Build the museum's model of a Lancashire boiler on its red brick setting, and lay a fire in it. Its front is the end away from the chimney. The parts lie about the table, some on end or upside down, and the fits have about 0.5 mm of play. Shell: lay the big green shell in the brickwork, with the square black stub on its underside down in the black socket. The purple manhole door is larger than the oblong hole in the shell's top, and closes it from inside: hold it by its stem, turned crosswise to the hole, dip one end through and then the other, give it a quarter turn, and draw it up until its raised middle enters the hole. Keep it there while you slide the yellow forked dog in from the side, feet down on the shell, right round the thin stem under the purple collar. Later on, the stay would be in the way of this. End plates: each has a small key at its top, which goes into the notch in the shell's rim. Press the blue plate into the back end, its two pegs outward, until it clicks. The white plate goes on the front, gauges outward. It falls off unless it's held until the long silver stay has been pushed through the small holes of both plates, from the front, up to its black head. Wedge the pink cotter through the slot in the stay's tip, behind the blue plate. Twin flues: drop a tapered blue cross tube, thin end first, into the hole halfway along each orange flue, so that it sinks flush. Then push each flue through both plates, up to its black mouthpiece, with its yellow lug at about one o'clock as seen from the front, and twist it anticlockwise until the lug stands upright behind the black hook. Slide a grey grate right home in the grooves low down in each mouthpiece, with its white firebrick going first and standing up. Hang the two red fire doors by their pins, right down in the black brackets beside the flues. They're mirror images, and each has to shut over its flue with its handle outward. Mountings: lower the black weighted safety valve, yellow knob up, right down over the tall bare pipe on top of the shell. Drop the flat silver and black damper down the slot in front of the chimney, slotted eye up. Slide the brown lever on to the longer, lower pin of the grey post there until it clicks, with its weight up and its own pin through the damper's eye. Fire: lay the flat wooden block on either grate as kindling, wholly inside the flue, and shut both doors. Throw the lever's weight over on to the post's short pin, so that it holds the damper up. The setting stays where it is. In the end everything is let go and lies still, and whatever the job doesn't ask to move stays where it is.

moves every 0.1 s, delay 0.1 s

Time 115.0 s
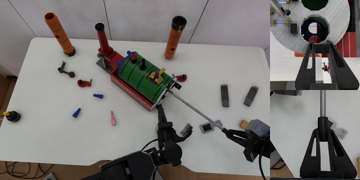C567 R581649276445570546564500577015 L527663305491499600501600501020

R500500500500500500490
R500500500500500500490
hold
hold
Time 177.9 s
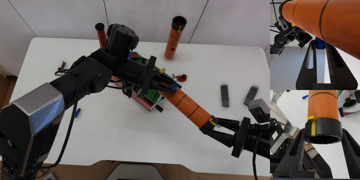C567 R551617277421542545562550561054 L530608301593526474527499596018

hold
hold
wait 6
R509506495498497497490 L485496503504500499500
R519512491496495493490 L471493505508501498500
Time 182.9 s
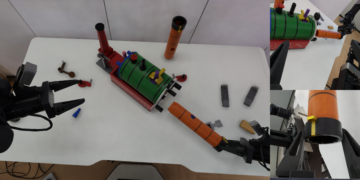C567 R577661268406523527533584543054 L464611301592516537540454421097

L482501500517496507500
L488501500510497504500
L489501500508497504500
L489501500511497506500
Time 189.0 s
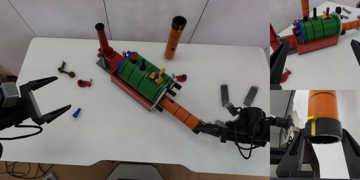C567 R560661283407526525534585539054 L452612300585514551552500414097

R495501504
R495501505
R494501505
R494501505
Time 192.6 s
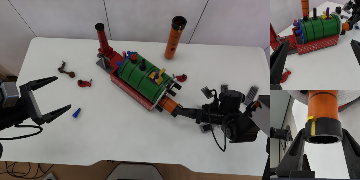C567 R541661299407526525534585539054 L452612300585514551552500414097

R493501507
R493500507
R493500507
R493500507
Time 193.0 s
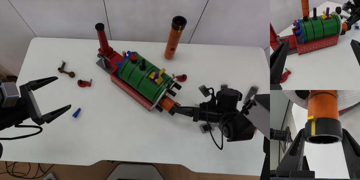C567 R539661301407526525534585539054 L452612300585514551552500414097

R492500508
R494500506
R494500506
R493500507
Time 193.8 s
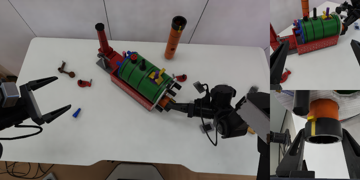C567 R535661305407526525534585539054 L452612300585514551552500414097

R494500506
R494500507
R493500507
R492500507
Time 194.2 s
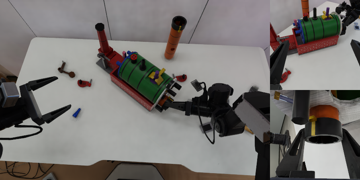C567 R533661306407526525534585539054 L452612300585514551552500414097

R493500507
R493500507
R492500507
R493500506
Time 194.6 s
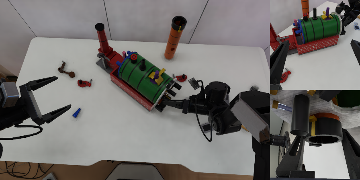C567 R531661309407526525534585539054 L452612300585514551552500414097

R496500505
R498500503
R499500502
R499500502
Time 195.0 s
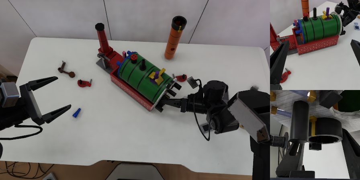C567 R530661309407526525534585540054 L452612300585514551552500414097

R499501502
R499500502
R499500502
hold
R500500500
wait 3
R499500501502499498490
R498499501503498495490
R498500501506499493490
R498500501507500493490
R499500501508500493490
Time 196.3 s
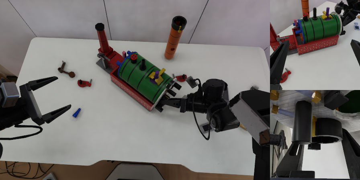C567 R530661309408530525538581544054 L452612300585514551552500414097

R499501500509500492490
R499501501509501492490
R499500501509501492490
R499500501509500493490
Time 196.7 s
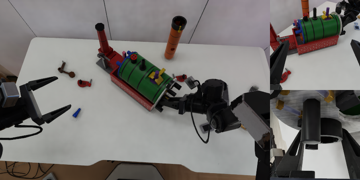C567 R530661310411536528546571553054 L452612300585514551552500414097

R499500501509500493490
R499500501509500492490
R499500501509500492490
R499500501509501493490
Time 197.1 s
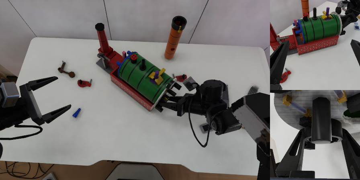C567 R530661310415541532552561560054 L452612300585514551552500414097

R499500501509501493490
R499500501509500492490
R499500501509500492490
R499500500505500495490
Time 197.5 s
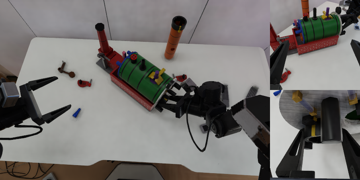C567 R530661310419546538558548566054 L452612300585514551552500414097

R499500501504500497490
R500500501503500498490
R500501501503500498490
R500501501502500499490
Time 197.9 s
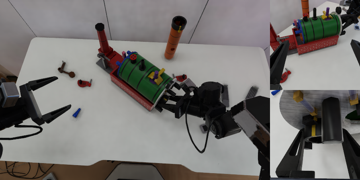C567 R530661310420547539559546566054 L452612300585514551552500414097

R500500501500500500490
R500500501500500500514
R500500501500500500508
R500499500499500501505
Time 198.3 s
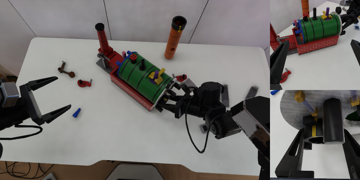C567 R530661310421547539559545567055 L452612300585514551552500414097

R502501499
R502501499
R502501499
R501501499
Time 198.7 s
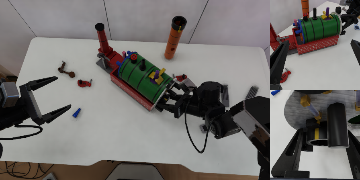C567 R529660310420546539559544568061 L452612300585514551552500414097

R511496496
R520490493
R524484499501501500519
R521481505502502501519
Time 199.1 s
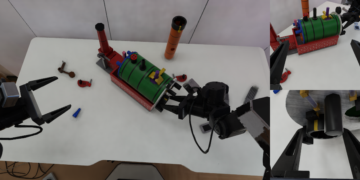C567 R533659308420546538558546567065 L452612300585514551552500414097

R520475516504501502511
R520470526506501502500
R522464536507501503500
R522462539508500503500
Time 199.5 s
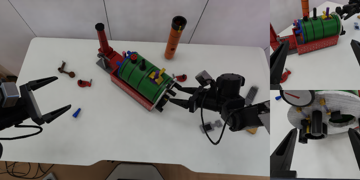C567 R541650314419543540557545569080 L452612300585514551552500414097

R522463544510501502500
R521464545511502501500
R516472541510502499500
R512480537509502498500
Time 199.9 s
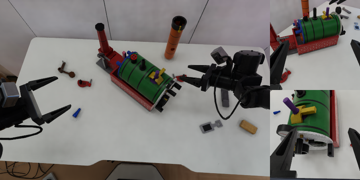C567 R548635330418536546557537574080 L452612300585514551552500414097

R509483534509501498500
R508485535510502497500
R507486537511504496500
R505488536511504495500
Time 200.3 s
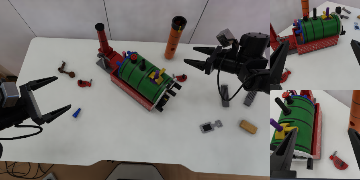C567 R552629342420533551559527576080 L452612300585514551552500414097

R503489536511504495500
R501490534510504496500
R500493529509503497500
R500495522507502497500
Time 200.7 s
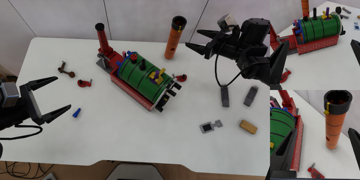C567 R555624358427529561566510574080 L452612300585514551552500414097

R496498517504501498500
R494499514503501499500
R493501511
R494501509502500499500
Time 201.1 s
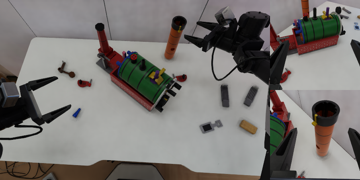C567 R554622364429527565568504573080 L452612300585514551552500414097

R495501508
R496500507
R496501507501501500500
R496501507
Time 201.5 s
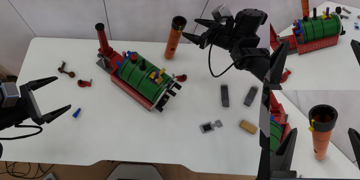C567 R553622367429527565568502573080 L452612300585514551552500414097

R495501505501500499500
R497500503
hold
hold
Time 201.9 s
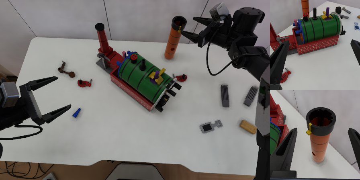C567 R552623369430526566569501573080 L452612300585514551552500414097

hold
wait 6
R494503504500501500500
R488505509500502500500
R483507511
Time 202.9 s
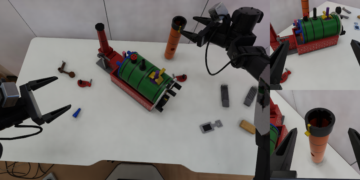C567 R552623370431526567569500572080 L452612300585514551552500414097

R483506512
R488505510
R491503509
R495501505
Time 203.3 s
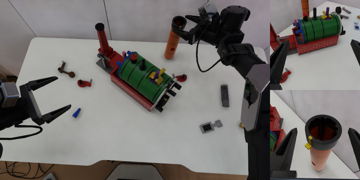C567 R545625375431527567570500572080 L452612300585514551552500414097

R498500502
R500499500500500501460
R501499500500501501460
R501499500500501501460
